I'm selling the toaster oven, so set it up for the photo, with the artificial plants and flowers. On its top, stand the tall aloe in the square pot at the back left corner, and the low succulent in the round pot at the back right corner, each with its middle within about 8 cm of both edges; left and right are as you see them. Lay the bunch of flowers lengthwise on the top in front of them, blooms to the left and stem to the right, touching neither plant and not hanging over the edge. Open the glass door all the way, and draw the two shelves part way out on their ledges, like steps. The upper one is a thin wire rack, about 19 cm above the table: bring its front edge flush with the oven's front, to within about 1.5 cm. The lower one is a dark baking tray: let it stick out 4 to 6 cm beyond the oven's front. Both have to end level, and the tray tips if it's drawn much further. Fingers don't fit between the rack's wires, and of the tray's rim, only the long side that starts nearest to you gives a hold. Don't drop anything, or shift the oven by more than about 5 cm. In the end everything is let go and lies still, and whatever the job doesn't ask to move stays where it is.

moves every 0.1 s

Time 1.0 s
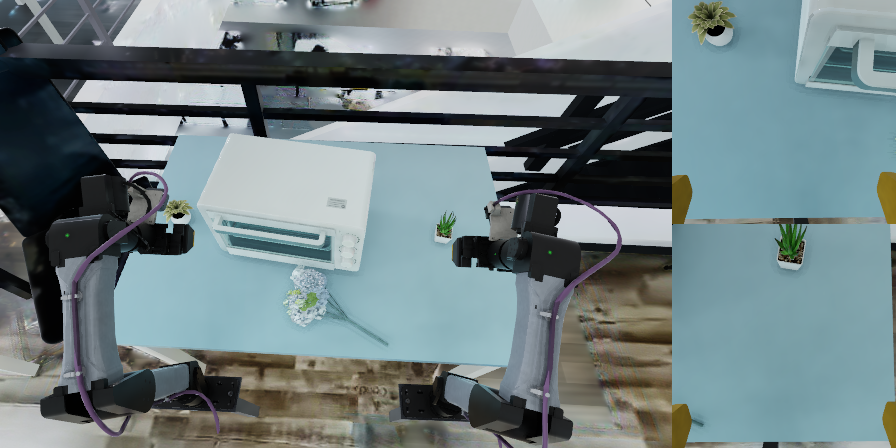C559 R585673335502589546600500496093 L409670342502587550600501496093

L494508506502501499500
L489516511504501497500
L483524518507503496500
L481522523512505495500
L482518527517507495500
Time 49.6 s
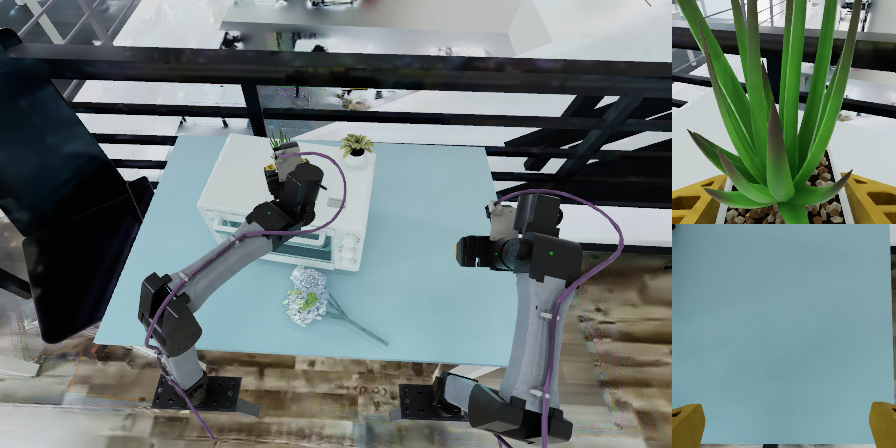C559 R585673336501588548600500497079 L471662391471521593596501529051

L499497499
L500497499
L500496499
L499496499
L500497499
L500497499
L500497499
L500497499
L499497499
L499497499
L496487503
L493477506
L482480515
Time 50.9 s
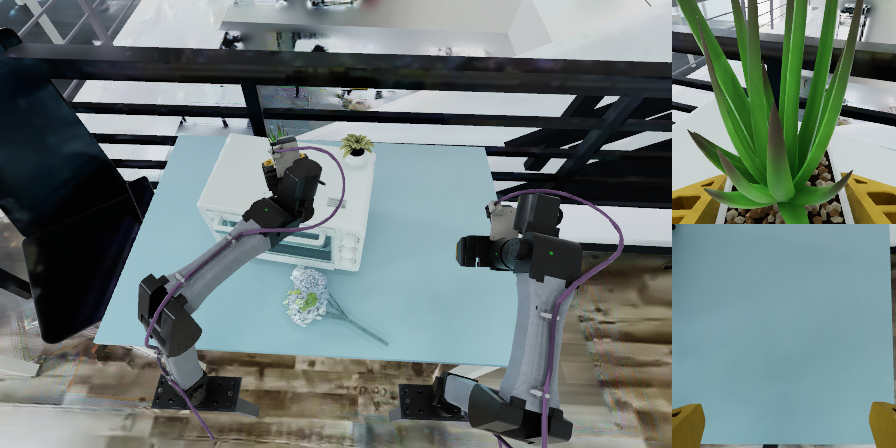C559 R585672336502588548600500497079 L470656391471519594595497530051

L473495525
L472514529495501504500
L474519531495503504500
L479521533496504504500
L483523534497505503500
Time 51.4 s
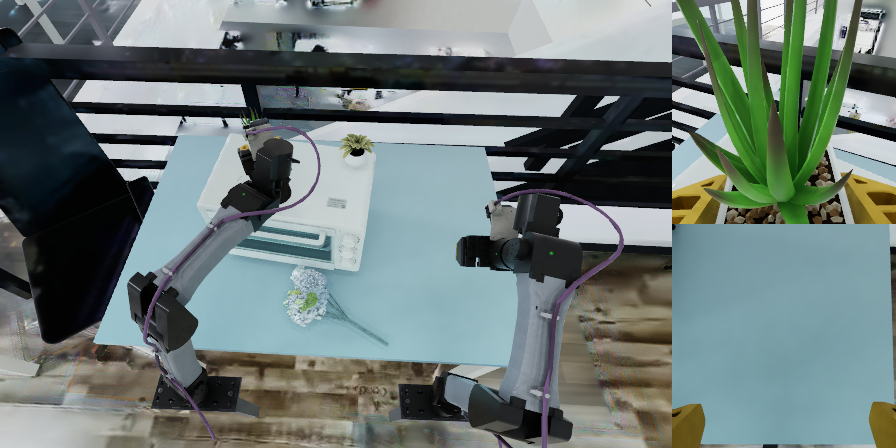C559 R585672336502588548600500497079 L455654399465519592593497536051

L481524537497506503500
L481526540497506503500
L483526540497506503500
L482524540497507503500
L482519540498508502500
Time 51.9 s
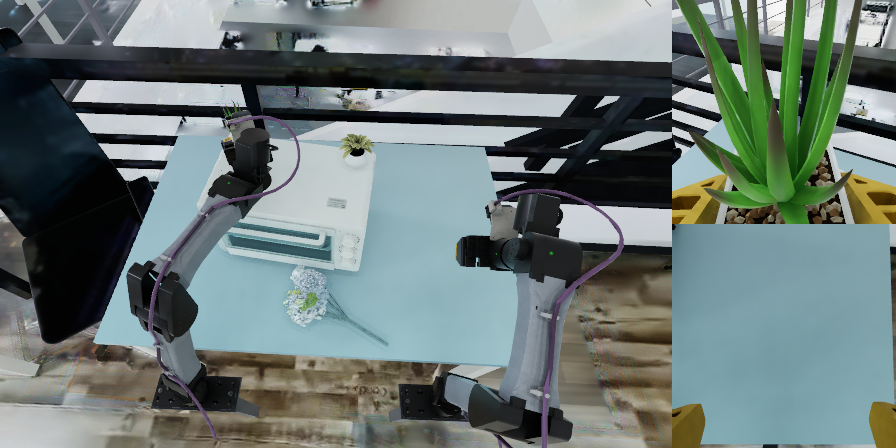C559 R585672336502588548600500497079 L442659410464522591593500537051

L482512538500508501500
L486514534501507501500
L492519529501507501500
L497523525501508501500
L499523523500507501500
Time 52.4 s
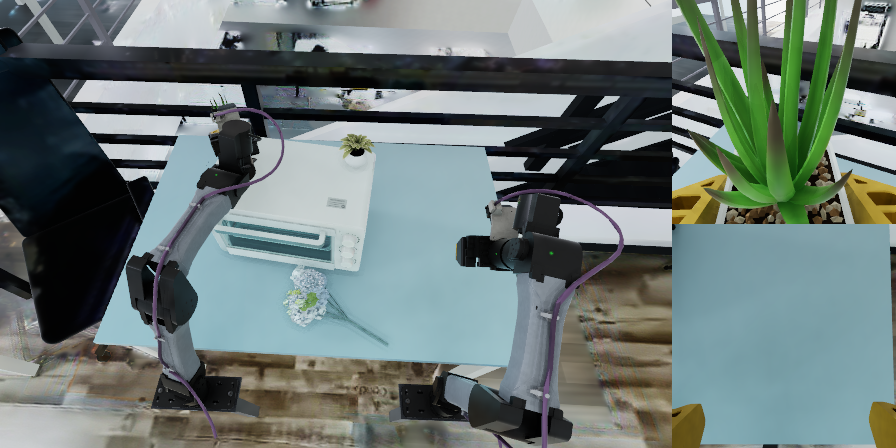C559 R585672336502588548600500497079 L434660418466521592594498535051

L502527519500507501500
L504532517498506502500
L506535515498506502500
L506532514498505502500
L506531513498505502500
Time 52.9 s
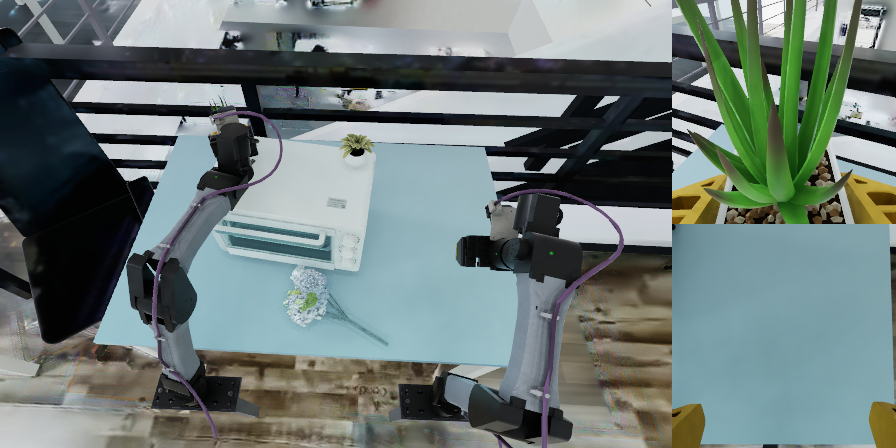C559 R585672336502588548600500497079 L433663419467520592594498534051

L505530512498504502500
L505532512498504502500
L505530512498504502500
L505527512498505502500
L505524511498505502500
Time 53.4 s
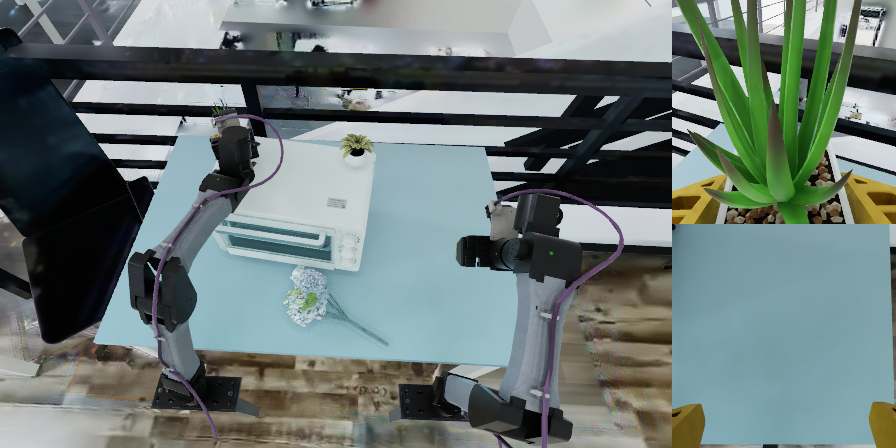C559 R585672336502588548600500497079 L433665419467519592594497534051

L505524511497505502500
L505525511497504502500
L505524511497504502500
L504523510497504502500
L502516506498503502500
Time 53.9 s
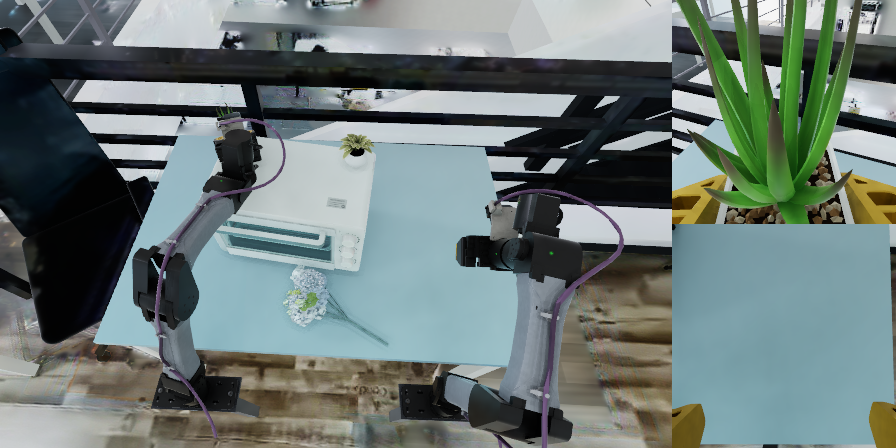C559 R585672336502588548600500497079 L434670421469521593595499532051

L501505503
hold
hold
hold
hold
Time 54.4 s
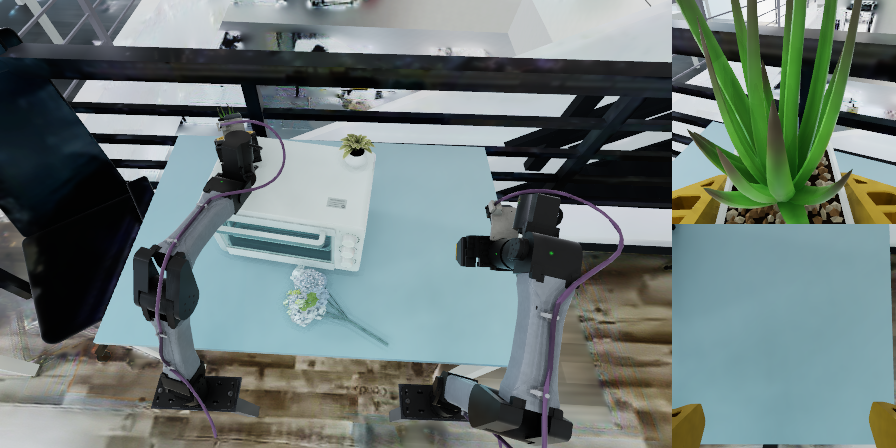C559 R585672336502588548600500497079 L435671422470520593595500530051

L500501500500500500529
L500501500500500500529
L500502499499500500517
L500503499
L500504499
L500503499
L500503499
L499503499
R492507496500497499500 L502502491
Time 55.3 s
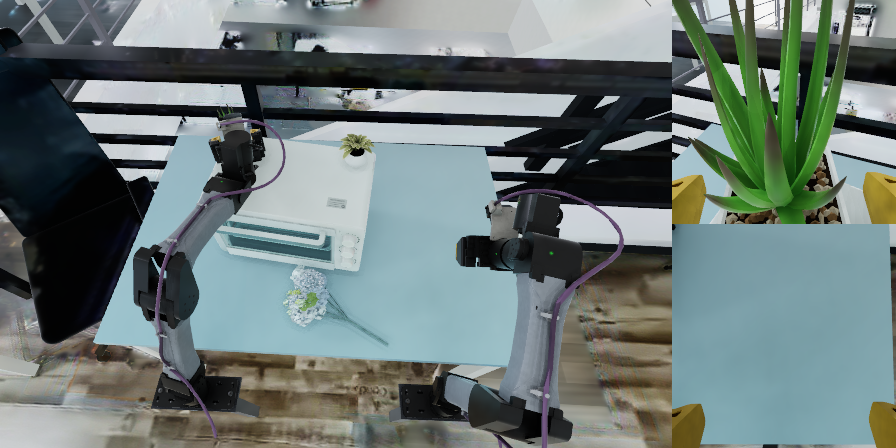C559 R585672336502588548600500497079 L435670422470520594595500530078

R483515493500493498500 L505500484
R474524487501489498500 L507497477
R467528483502486497500 L508482472
R467527483503485497500 L511480468
R479517490503489497500 L509480475
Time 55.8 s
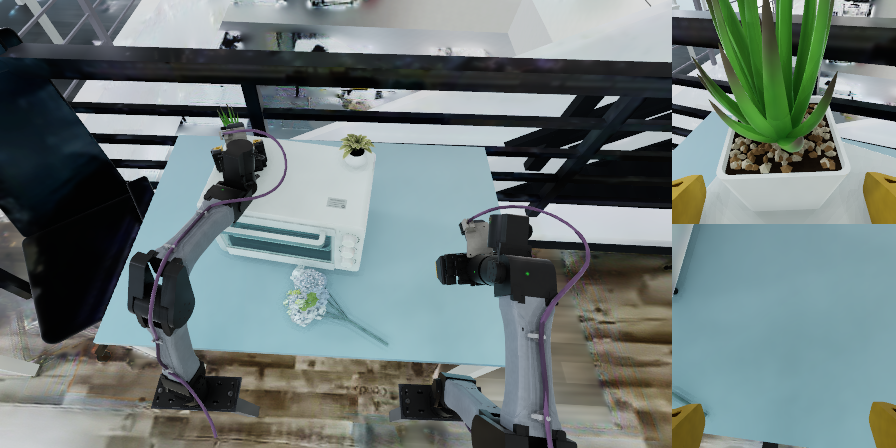C559 R574681331495588548599499512079 L437674416472523593596502528078

R480519492503489497495 L506478472
R478524491504488496495 L503476469502498499500
R470532485504484496492 L503475463
R479521488504488497494 L503474470502498499500
R481519491505488497490 L496476467498499499500
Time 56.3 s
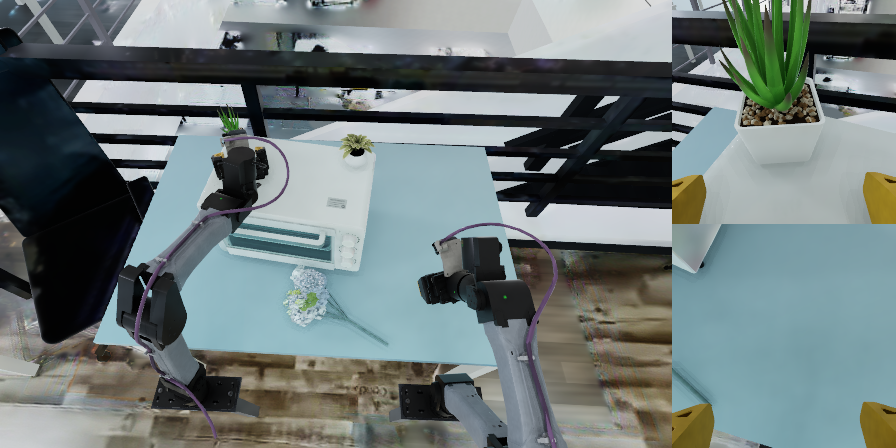C559 R565690326489586549596496528068 L439672408473525593596503527078

R479523491505487497493 L489481463494500499500
R472532486504484496500 L484484455490502499500
R471532484505483497493 L483486453488504499500
R472530486506484497495 L480491455486506498500
R474529487506485498500 L479498458484506499500
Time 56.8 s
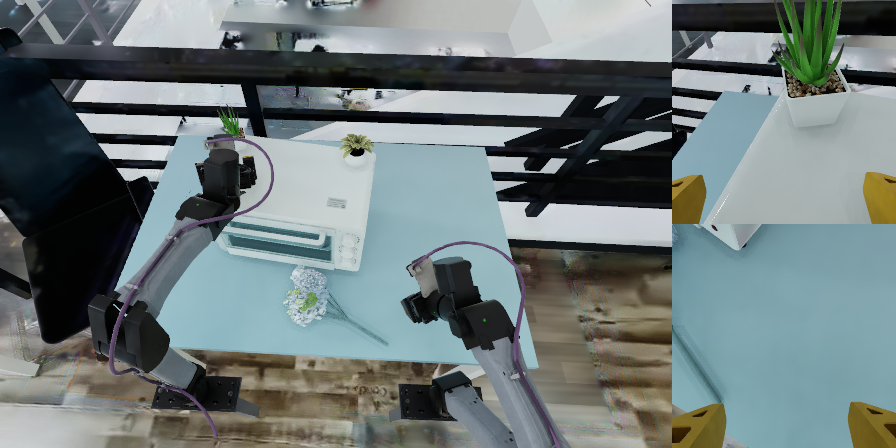C559 R553701320480585549587492549058 L433667395477536590597507522078

R473530488507485498492 L481505457482506499500
R473531488507485498495 L484506454481508499500
R474528489507486498495 L486503454482508499500
R475527489508486498493 L485499451483508500500
R474527489508487499495 L485496449483508500500
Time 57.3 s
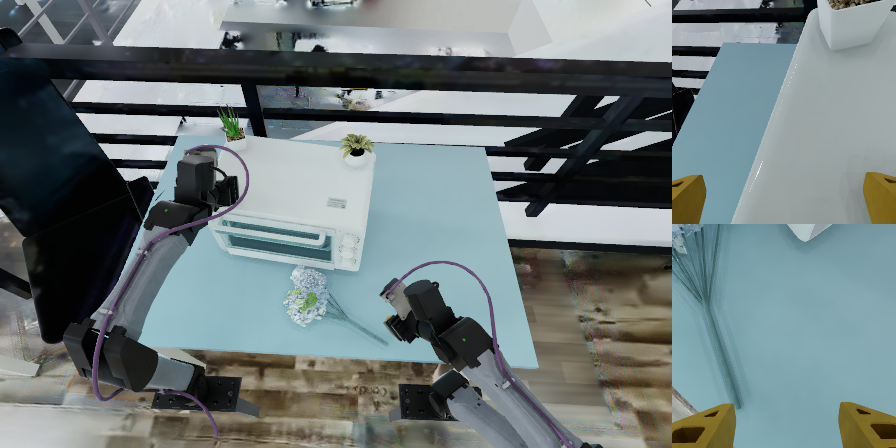C559 R542712315472583548573486566048 L426672383482555582598510515078

R476526489508488499500 L486492451485508499500
R476525490508488499500 L486488450486508498500
R476525491509489500500 L486487448487508497500
R475526490509488500500 L486487446486509496500
R476528493509490501500 L486487444486508495500
